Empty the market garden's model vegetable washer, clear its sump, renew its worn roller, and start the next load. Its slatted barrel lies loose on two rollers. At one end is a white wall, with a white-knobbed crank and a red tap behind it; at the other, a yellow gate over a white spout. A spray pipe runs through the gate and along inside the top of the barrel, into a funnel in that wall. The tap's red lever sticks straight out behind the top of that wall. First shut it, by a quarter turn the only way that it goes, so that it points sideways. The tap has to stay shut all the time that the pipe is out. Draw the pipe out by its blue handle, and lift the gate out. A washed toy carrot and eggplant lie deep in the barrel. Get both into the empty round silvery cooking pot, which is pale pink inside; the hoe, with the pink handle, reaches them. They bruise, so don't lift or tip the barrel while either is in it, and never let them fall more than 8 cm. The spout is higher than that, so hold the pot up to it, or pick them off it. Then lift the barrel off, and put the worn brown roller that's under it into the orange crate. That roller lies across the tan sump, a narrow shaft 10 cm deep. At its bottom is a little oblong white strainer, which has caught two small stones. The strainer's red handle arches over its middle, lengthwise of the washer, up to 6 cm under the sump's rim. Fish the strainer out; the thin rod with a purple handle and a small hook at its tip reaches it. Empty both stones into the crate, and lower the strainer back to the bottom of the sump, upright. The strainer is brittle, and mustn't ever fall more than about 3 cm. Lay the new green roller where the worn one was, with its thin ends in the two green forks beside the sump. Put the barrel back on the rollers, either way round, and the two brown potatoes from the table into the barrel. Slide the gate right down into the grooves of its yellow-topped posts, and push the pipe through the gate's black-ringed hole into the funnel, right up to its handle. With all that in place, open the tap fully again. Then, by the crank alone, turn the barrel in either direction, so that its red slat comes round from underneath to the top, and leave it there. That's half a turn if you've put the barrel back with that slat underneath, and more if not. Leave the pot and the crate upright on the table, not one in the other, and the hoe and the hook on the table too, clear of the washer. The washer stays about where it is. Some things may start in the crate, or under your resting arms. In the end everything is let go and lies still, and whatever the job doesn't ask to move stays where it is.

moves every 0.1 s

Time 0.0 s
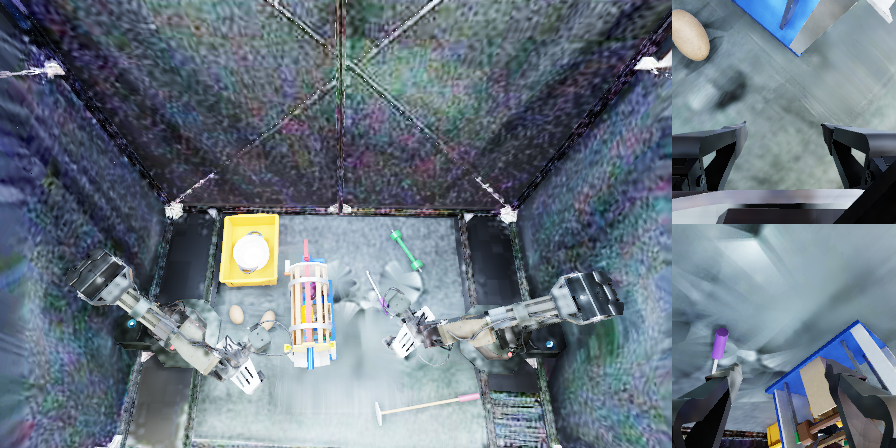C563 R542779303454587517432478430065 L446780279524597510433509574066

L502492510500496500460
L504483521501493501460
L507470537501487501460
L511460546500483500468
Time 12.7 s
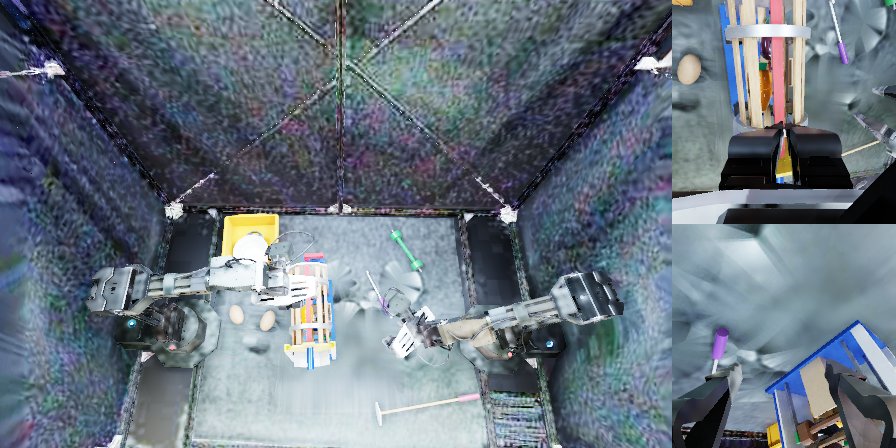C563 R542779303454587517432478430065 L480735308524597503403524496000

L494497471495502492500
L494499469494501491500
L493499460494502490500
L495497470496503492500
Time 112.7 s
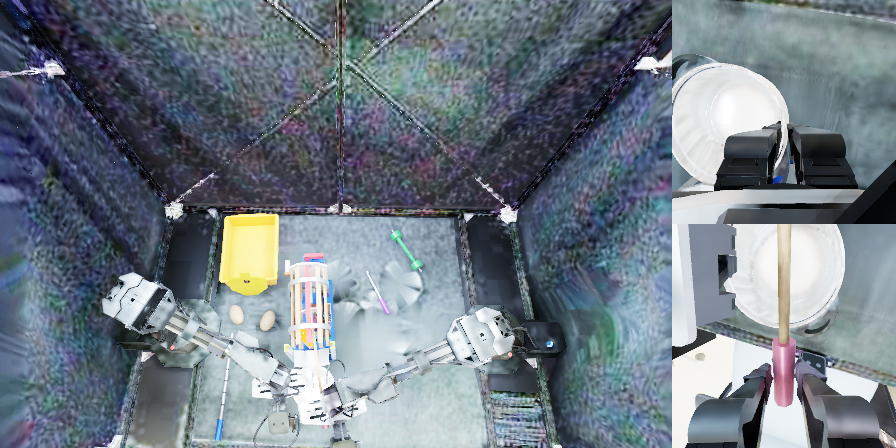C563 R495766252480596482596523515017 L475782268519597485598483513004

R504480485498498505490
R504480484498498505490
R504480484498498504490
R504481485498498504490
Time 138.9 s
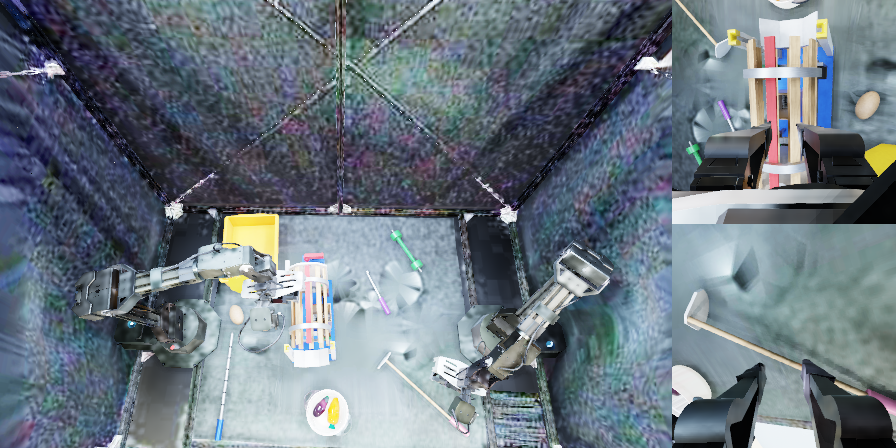C563 R571788275458591494584536459027 L476738318535593486594466505021

R484495520497521505500 L508524512
R484496520497521506500 L507520503
R484496520497521506500 L504511501
R484496521497521506500 L502506501
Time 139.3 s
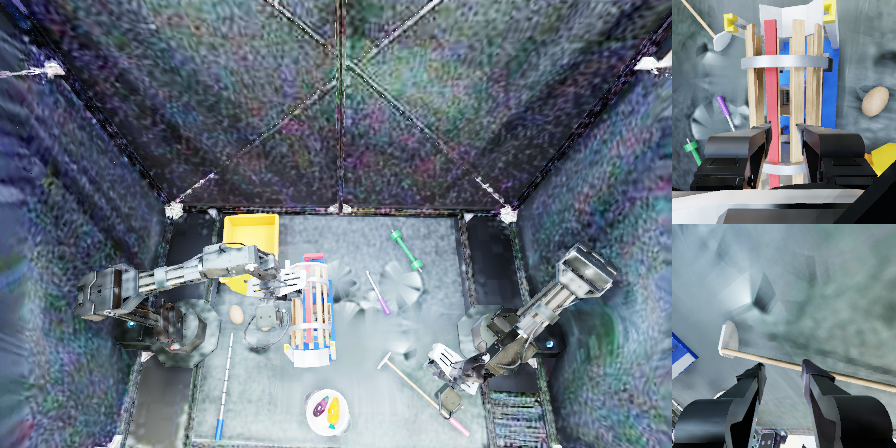C563 R567787281453588502568537437027 L478743320535593486594465505021

R484495521498521506500 L501505501
R484495522498522506500 L501504501
R484496521498521506500 L501504501
R484495520498521507500 L501504501
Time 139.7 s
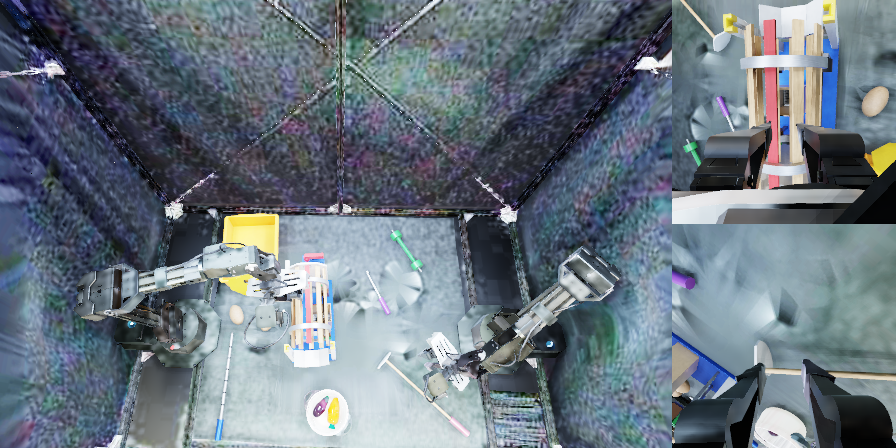C563 R563787288450586511546538420027 L478743320535593486594465505021

R483494521498521507500 L501504501
R483493521498520507500 L501504501
R483493521497521508500 L501504501
R482491521497521508500 L501502501
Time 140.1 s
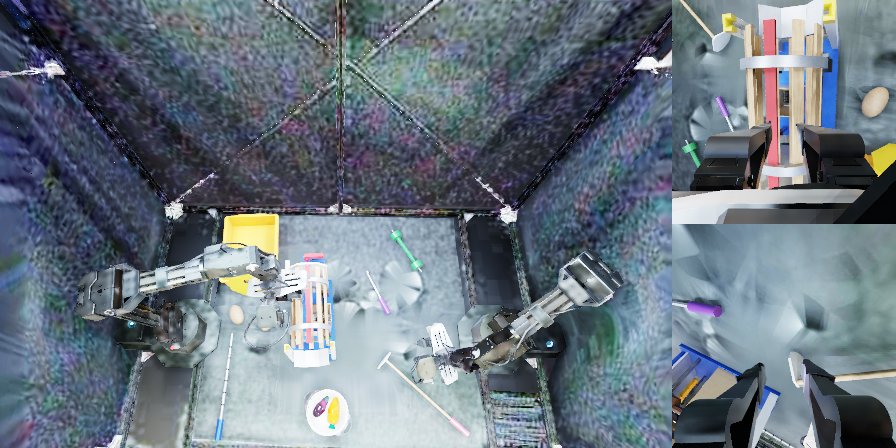C563 R560787295449583522521537409027 L478743320535593486594466505021

R481490520498520509500 L500502501
R481491521498521509500 L501502502
R482491521498521509500 L501501501
R482491520498520509500
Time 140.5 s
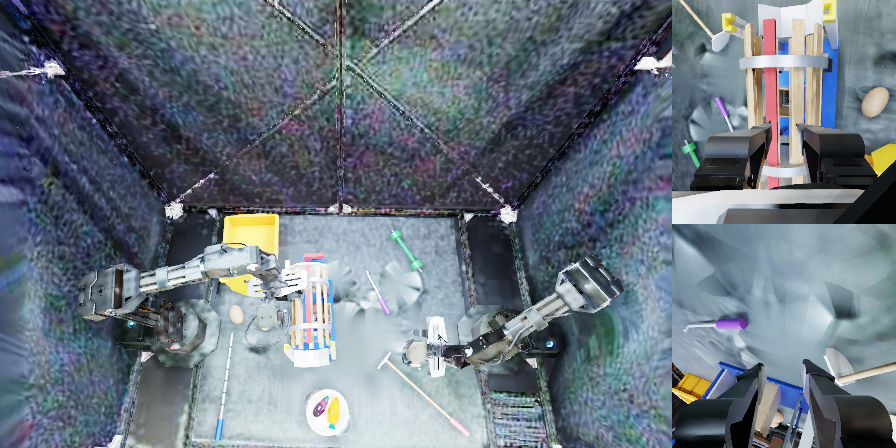C563 R557786302450580532494534406027 L478744320535593486594466505021

R482491521499520510500
R482491521499520510500
R482492521499520510500
R482492522499520511500
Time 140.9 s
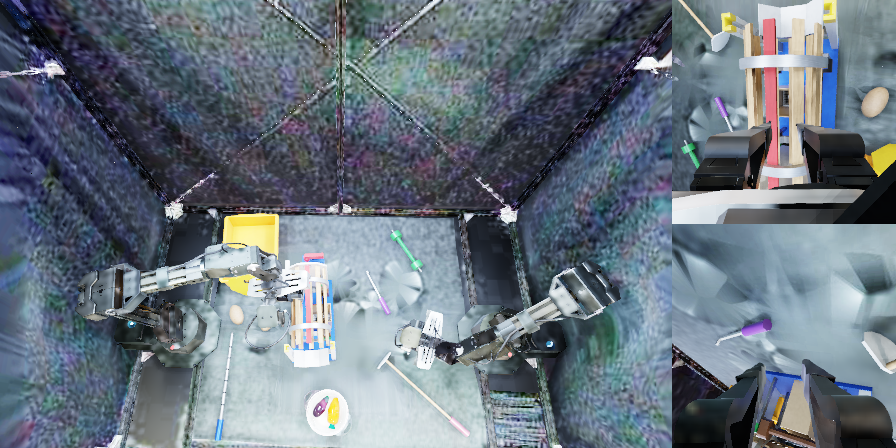C563 R553786309452576543467529410027 L478744320534593486594466505021

R483492522499520511500
R483493522499520511500
R483493522499520511500
R483493522499519511500
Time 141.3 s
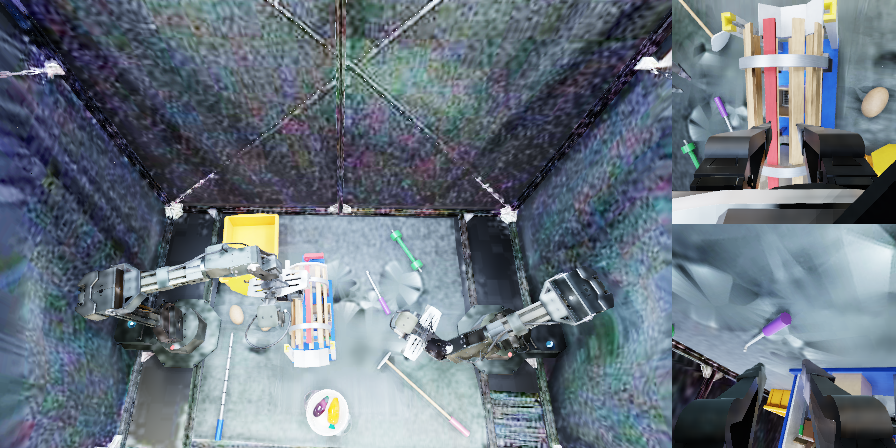C563 R550786315456573552442522421027 L478744320534593486594466505021

R483493523500519511500
R483493522500519512500
R484494522500519512500
R484496522500519512500
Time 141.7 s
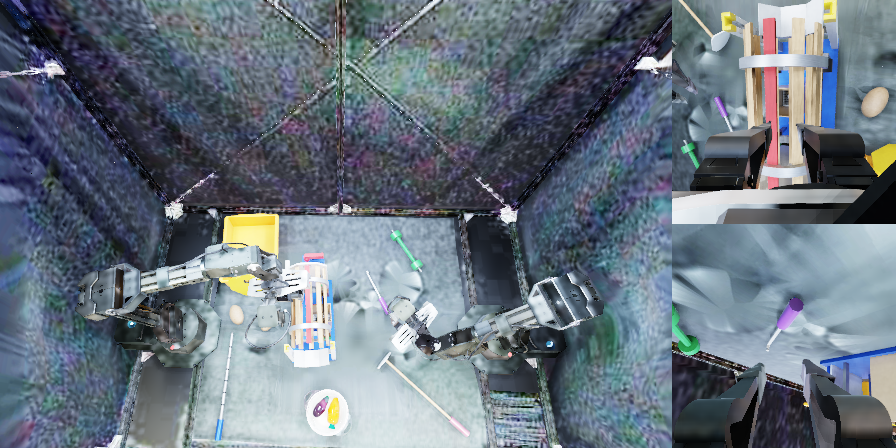C563 R546787322461569561423512437027 L478744320534593486594466505021

R484496523500519512500
R485500521501517511500
R487504518501514510500
R488504515502511508500
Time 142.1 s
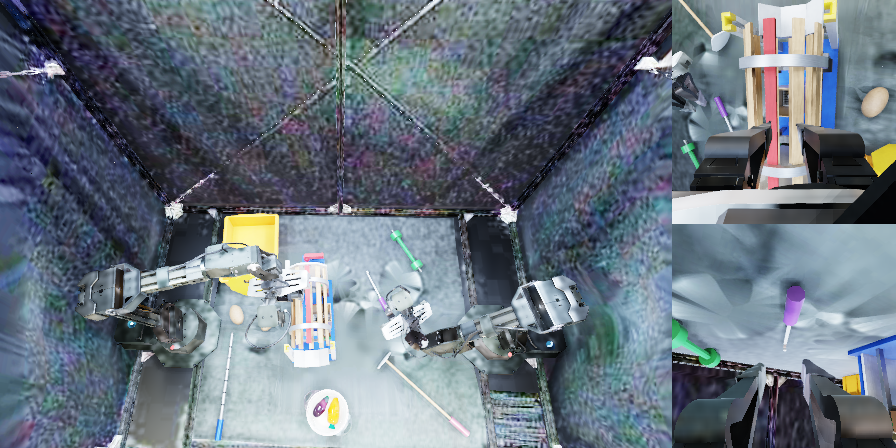C563 R544790328468566568411503455027 L478744320534593486594466505021

R489503510502506506500
R491501506502502504500
R492501504501500503500
R493501504
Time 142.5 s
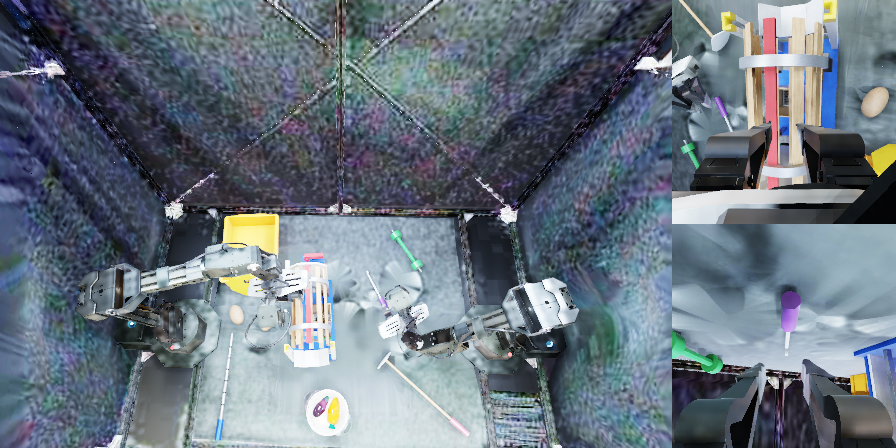C563 R543793328469565569409500458027 L478744320534593486594466505021

R494501504
R495501504
R495501504
R496500504
